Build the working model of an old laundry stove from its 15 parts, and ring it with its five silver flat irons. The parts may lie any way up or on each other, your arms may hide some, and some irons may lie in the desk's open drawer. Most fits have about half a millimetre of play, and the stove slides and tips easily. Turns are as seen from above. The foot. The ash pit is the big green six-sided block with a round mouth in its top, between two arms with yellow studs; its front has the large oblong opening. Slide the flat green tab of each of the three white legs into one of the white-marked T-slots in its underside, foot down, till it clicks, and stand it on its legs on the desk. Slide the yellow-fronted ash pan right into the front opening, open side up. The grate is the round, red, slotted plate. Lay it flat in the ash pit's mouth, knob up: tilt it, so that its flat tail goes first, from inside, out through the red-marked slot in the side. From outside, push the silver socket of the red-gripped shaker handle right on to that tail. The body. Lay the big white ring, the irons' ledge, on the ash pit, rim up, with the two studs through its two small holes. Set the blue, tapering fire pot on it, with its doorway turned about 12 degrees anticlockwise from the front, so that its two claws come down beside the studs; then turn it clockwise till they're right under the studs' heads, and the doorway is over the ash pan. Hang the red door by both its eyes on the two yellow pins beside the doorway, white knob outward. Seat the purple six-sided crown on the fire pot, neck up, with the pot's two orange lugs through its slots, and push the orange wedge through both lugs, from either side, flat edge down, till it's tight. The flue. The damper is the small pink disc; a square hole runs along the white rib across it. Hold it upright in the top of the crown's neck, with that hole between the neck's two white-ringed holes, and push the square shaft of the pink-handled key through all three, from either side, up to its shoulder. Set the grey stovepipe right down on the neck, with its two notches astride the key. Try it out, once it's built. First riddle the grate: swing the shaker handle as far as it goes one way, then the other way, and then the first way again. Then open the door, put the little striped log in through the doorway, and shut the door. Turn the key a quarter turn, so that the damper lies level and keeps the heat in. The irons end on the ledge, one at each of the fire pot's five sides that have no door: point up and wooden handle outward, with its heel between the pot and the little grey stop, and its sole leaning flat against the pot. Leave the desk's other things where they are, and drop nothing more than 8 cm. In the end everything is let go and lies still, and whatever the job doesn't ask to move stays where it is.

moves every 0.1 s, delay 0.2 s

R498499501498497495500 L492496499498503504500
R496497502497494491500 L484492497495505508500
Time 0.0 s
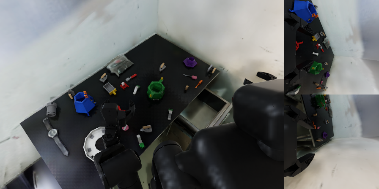C556 R636656386454528584588502548095e658677265 L474657351503527596600499497095e507678231

R494493504497491488500 L476487496494507511500
R494494504496489486500e551479534 L474485496493509513500e445473493
R494493504496488486500e552472536 L471485496493509513500e448467490
R498495505495489486500 L471486495493509513500
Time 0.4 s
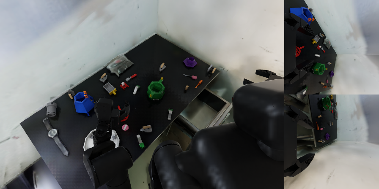C556 R634656386450538578582493557095e669674273 L468654350509535593599511487095e494673231

R496494505496488487500 L471487494494509513500
R495494505496488487500 L471486495494510513500
R494496504495487488500 L471488496493511512500
R494495504495486488500e532452525 L471488497494511511500
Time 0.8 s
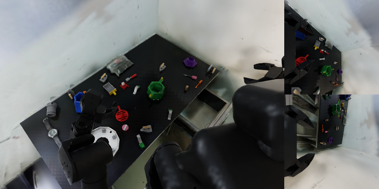C556 R632653388446554565568482571095e688661287 L457647348515545588592527470095e475660228

R495496504496486489500e528449521 L477493503494511511500
R497496505496487489500 L482497508494511511500
R497497504495486489500 L499500509495512510500
R495496504495485490500 L513502509495513510500
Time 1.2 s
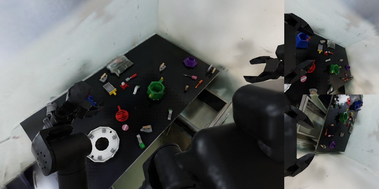C556 R629651389445566550549477584095e700642298 L447643348520556580579539453095e464647229

R496497505496486491500 L524503508495514510500
R497497505496486492500 L526502507495513509500
R499498504497491495500 L518502504497508505500
R500499503498495496500 L515501504498507505500
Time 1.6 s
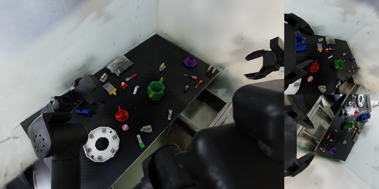C556 R626650390445577533525478594095e704625306 L453643352526564572562546437095e458640233

R498499501498494497500 L516502504497508505500
R499498502498494497500 L517501504497509505500
R500499502498496498500 L512501503498507503500
L509501502499505502500
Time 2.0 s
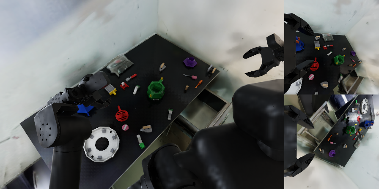C556 R625649391447581525514480597095e704616310 L460643354529569566551548428095e455636235

L508501502499504502500
L508501502499504502500
L507501501499503502500
L507501501499503502500
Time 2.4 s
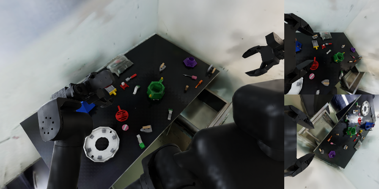C556 R625648391447582523511480597095e704613311 L464643355531571563544549424095e453633237

L507501501498504502500
L505501501499503501500
L502501500
hold
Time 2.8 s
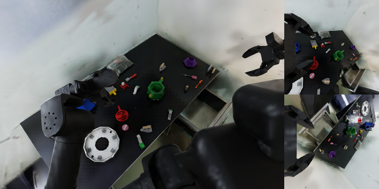C556 R625648391447582522511481597095e704613311 L466643355532573561538549422095e452631239

hold
hold
hold
L513507505496504498460
L525514510492508495460
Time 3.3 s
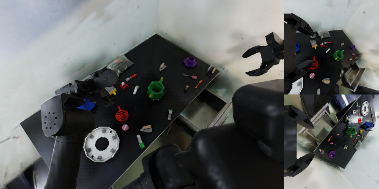C556 R625648391447582522511481597095e704613311 L466643355532573561538549421095e452631240

L528516512491509495460
L527516512491509495460
L523514510492508495464
L523514510492508495474
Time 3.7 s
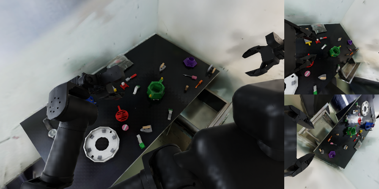C556 R625648391447582522511481597095e704613311 L477648359543576549532538413053e448624246

L526516511491509495486
L522516509492508496495
L521517509492507496500
L526517511491508495500
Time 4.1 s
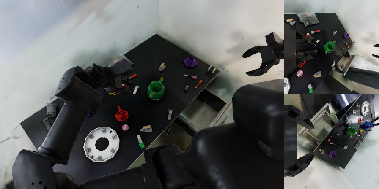C556 R625648391447582522511481597095e704613311 L488654363555577534522525406023e446612257

L523516510492508496500
L521517509492508496500
L521517509492507495500
L519515508493506496500
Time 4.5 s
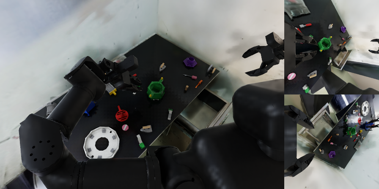C556 R625648391447582522511481597095e704613311 L499659367563575518512513402023e446601272

L513510506495505498500
L511508504497504499500
L510508504498502499500
L509507503498501499500
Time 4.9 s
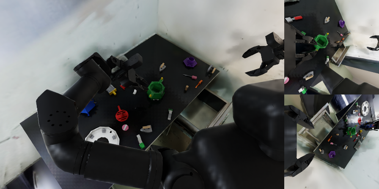C556 R625648391447582522511481597095e704613311 L506664370568573506504504400023e449597284

L507505503499501499500
L506503503499502499500
L505503502
L505503502
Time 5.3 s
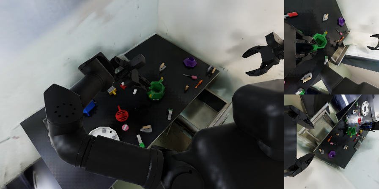C556 R625648391447582522511481597095e704613311 L510667371569572503502502400023e451597289

L505503502499501499500
L506502502
L503501501
hold
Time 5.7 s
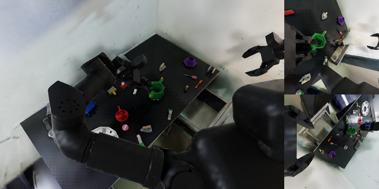C556 R625648391447582522511481597095e704613311 L512669371570571501500500400023e452598291

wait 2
L506504501
L511509501
L513512499
L512512499
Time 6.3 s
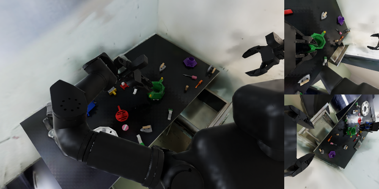C556 R625648391447582522511481597095e704613311 L514670372570571501500501400023e452598292

L511511499
L509510499
L508508499
L504505499
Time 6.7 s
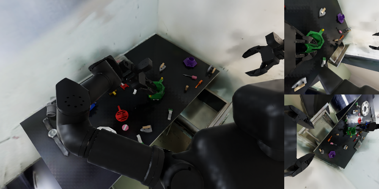C556 R625648391447582522511481597095e704613311 L518674372570571501500501400023e453599295

L503504500
L504505501
L505505500
L504505500
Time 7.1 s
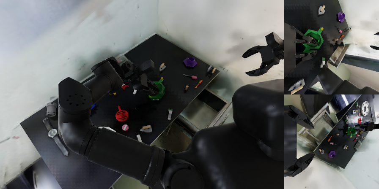C556 R625648391447582522511481597095e704613311 L520676372570571501500501400023e453599296

L504505500
L503504500
L501502499500500500477
L500500500500500500477
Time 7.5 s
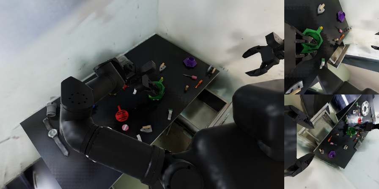C556 R625648391447582522511481597095e704613311 L522678372570571501500500400022e454600297

L500500500500500500486
L500500500500500500491
L500500500500500500491
L500500500500500500491
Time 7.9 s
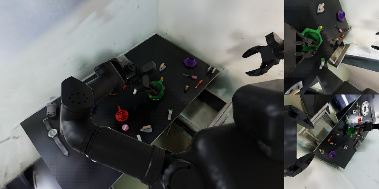C556 R625648391447582522511481597095e704612311 L523678372570571500500500400009e454600297

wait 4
R485499498502497499500 L501489501501501500491
R470499495503493499500 L503478501502502500491
R475499494502493499500 L504476502
R476500495502494499500 L507481503504504501492
R469499495503494499500 L509486502506507501493
R466500493503493498500 L512486503507509501493
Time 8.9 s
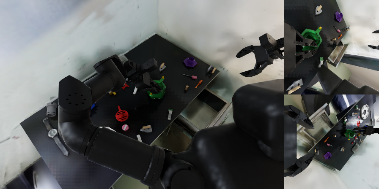C556 R616647390446581521504477597095e703604314 L523673371570572500498502400007e454598296

R478501494502495499500 L509489502504506500493
R477500495502494499500 L509491503505506500493
R469499495503493500500 L510491503507508501493
R465498494504492499500 L513490503507510501493
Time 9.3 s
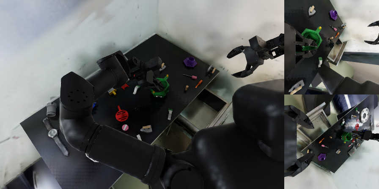C556 R604647388445581520495474596095e699593319 L527670372569573498488508401007e455597298

R478500496502495499500 L509492502505506500493
R478499496503495499500 L508493502505506500493
R470498496504494500500 L510493502506508501493
R464497493504492500500 L513491503506510501493
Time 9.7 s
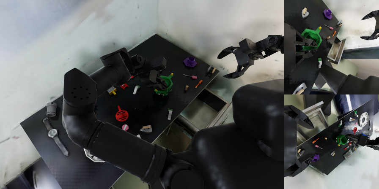C556 R592646386444581518486469594095e693584324 L530668372567574496478515404007e457596300

R477499496502495499500 L509492502504507500493
R477500497502495499500 L509493503505506500493
R469499496503494500500 L510492502506508501493
R464499494503492500500 L514490502507510500493
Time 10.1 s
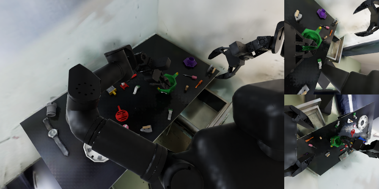C556 R581646384443580517478465591095e686577330 L534666372565575494467521408007e458595303

R478499497502495500500 L509492503505506500493
R482505499502497500500 L509493502505507500493
R480509500 L511492502506509500493
R480510498501497500500 L513491502506509500493
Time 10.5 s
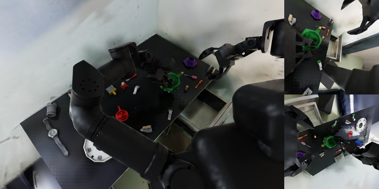C556 R569646383442580515471462588095e678573335 L538664373564577492457527414007e460595306

R487506500 L507494502504506500493
R495502500 L508493502504507500493
L510492503505508500493
L512491503505508500493
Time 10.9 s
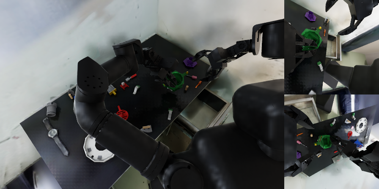C556 R563649383441580515468461586095e672572339 L541663373562578490447532421007e463594309

L509493502504506500493
L507494501504505499493
L506494502504505499493
L507494502503505499493
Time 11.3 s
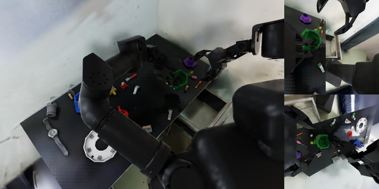C556 R563649383441579515468461586095e672572339 L545661373561579488440536429007e465594312

L508493502503505500493
L506495502503504500493
L503495502502502499493
L501496501
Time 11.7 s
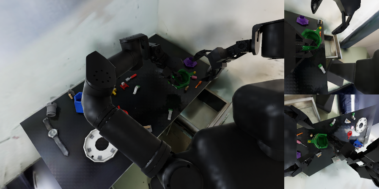C556 R563648383441579515468460586095e672572339 L547660373560579487435538434007e467594314

L501497501
L502496501
L502496501
L502496501
L501496501
L501496501
L501497501
L501497501
L501497501
L501498500
hold
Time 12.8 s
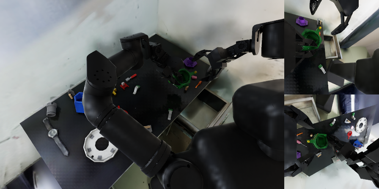C556 R563649383441579515468460586095e672572339 L548659374560579487435539435007e467594314

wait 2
R502502503497499502500
R503503505494497505500
R499508507496499504500
R494513505
R490514501
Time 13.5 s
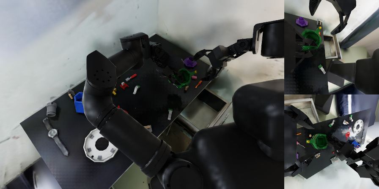C556 R563649383437577510468463587095e674575340 L548659374560579488435540436007e467594314

R489514502
R488514502
R488514501
R488513501
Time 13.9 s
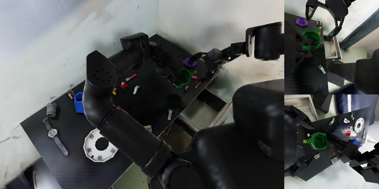C556 R559655385437577510468463587095e670577344 L548659374560579488435540436007e467594314

R488513502
R489512502
R491510501
R492508501
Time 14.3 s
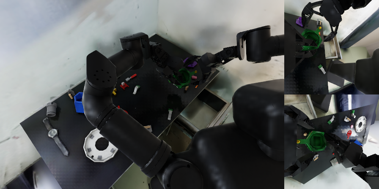C556 R555660385437577509468463588095e666578348 L548659374560579488435540436007e467594314

R495504501
R496503501
R495504501
R495505500
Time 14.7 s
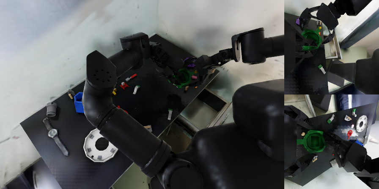C556 R553663385437577509468464588095e663579350 L548659374560579488435540436007e467594314

R495505500
R495504501
R496503501
R497501501500499500460
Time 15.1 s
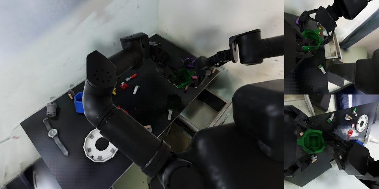C556 R551665386437577509468464588095e661580351 L548659374560579488435540436007e467594314

R498500500500499500460
R499500500501500500460
R499500500501500500460
R499500500500500500460
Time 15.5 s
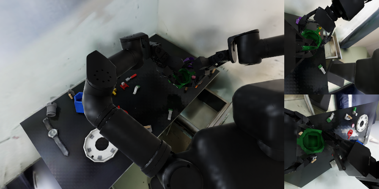C556 R550666386437577509468464588084e660581351 L548659374560579488435540436007e467594314

R499500499500499500460
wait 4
L500500500500500500514
L500499500500500500514
L497496501500500500511
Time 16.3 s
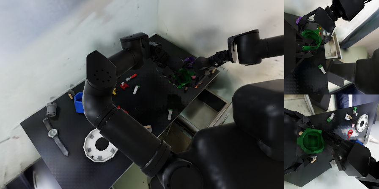C556 R550666386437577509468463587084e660581351 L548659374560579488435540436008e467594314

L493495501500500501505
L489493502
L487490501
L485489502
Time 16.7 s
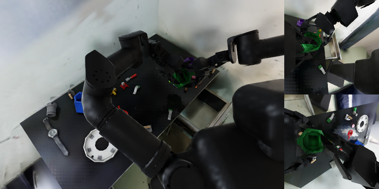C556 R550666385437577509468464587084e660581351 L547655374561578488435541436019e467593314

L485489502
L491496501
L496502500
L497505499
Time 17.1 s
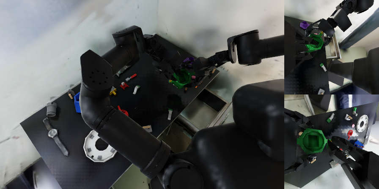C556 R550666386437577509468464587084e660581351 L543650375561578488435541436020e466592312

L497505499
L497505499
L497505499
L497505499
L498504499
L499503499
L499502499
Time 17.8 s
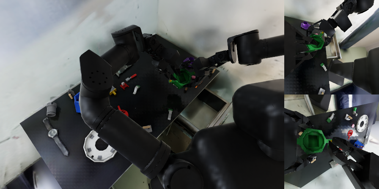C556 R550666386437577509468463587084e660581351 L542650375561579488435541436020e466592312

L499502499
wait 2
R502492500 L500500500
R505483500
R511494500 L499500491503504503509
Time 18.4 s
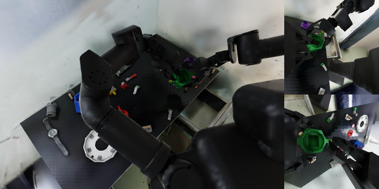C556 R550666385437577509467464587084e661581351 L542650375560579488435540436020e466592312

R516509499 L498500481506507505509
R512512498 L497498474509510507507
R505506499 L496498470510512508500
L498497468509513508500
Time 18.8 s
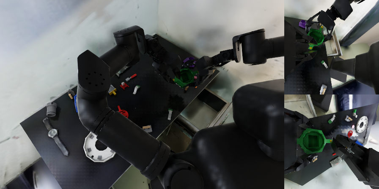C556 R554665385437577509467463587084e664580349 L541651370555583489428540443027e464590309

L498498468508513509500
L497501470508513509500
L497503472508514509500
L498511479507514509500
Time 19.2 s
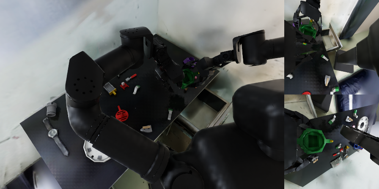C556 R555665385437577509467463587084e665581349 L539651358541591491414535462028e461586303

L499519486506514509500
L500526489505514509500
L501529490505515509500
L501529491504515509500
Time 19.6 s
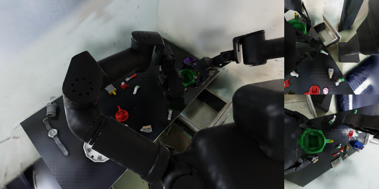C556 R555665385437577509467463587084e665581349 L537658350526596494405525484028e462585303

L501529491503514509500
L501527492503513508500
L501523492502511507500
L501519493501509506500
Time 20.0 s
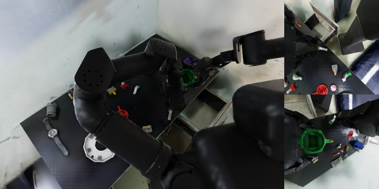C556 R555665385437577509467463587084e665581349 L537670347511599496401511505028e466586308

L501511496500505503500
L500509498500503501500
L500510499500502501500
L501510497500502501500
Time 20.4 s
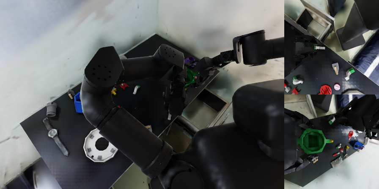C556 R555665385437577509467463587084e665581349 L537677345504600497401504516028e469587313

L501508498500502501500
L501507498
L500507499500501501500
L500507500
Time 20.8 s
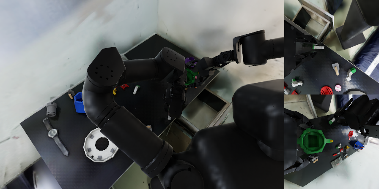C556 R555665385437577509467463587084e665581349 L537680345502600497402502519028e469588314

L501507499500501501500
L501504499
hold
hold
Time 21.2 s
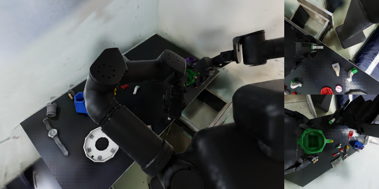C556 R555665385437577509467463587084e665581349 L537683344500600497402501521028e470589315

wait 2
L501507499
L501512499500501501500
L500511498
L501508499
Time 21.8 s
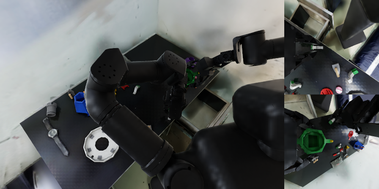C556 R555665385437577509467463587084e665581349 L537684344500600498402501521028e470589316

L500508500
L500508499
L500507500
L500506500
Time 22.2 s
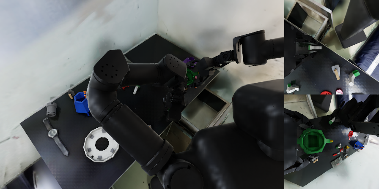C556 R555665385437577509467463587084e665581349 L537688344499600498402500522028e471591317

L500507500
L500506500
L500503500499499500471
L500501500500499500471
